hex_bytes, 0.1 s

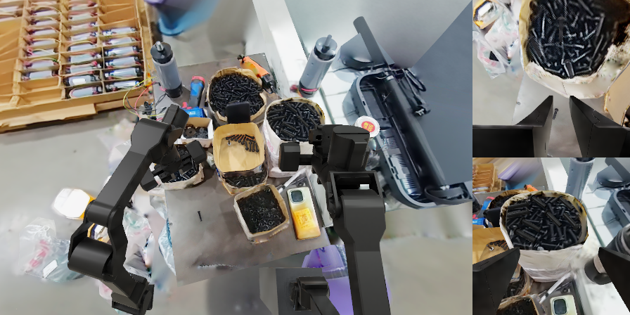R 187 566 273, -1 63 77, 100 1 1, 85. L -169 726 250, 0 100 -2, 86 1 52, 17. Camera 858, 0 92 39, 100 0 0

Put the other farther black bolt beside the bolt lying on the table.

8008008008008008000278E480E84B7FE8007C3CA5
